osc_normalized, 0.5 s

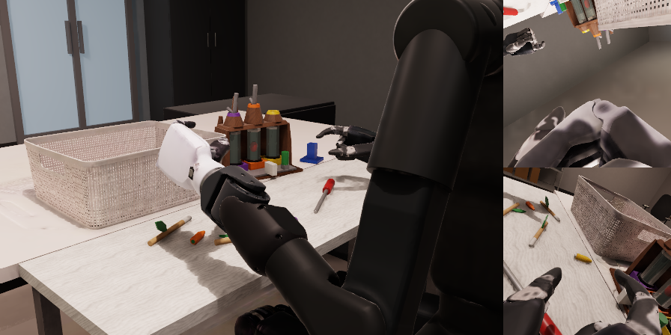R 392 -106 105, 39 92 -11, 85 -31 42, 50, tips 6 85 172, 7 154 180, -12 101 122, -23 102 122, -37 101 124. L 393 228 180, 37 -91 20, 83 42 36, 49, tips 29 99 164, 31 170 168, 30 111 106, 50 114 101, 65 118 97. Camera -250 746 357, 69 -67 -28, -70 -72 0

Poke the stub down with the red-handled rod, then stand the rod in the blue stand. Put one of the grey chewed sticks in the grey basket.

[-0.007, -0.006, -0.052, -0.284, 0.120, 0.193, 0.08, 0.000, 0.010, -0.002, 0.001, -0.013, 0.000, 0.000, 0.000, 0.000, 0.000, 0.000, 0.000, 0.000, 0.000, 0.000, 0.345, -0.228, 0.111, 0.273, 0.078, -0.223, 0.28, 0.000, 0.025, -0.003, 0.001, -0.031, -0.002, 0.000, 0.000, 0.000, 0.000, 0.000, 0.000, 0.000, 0.000, 0.000]
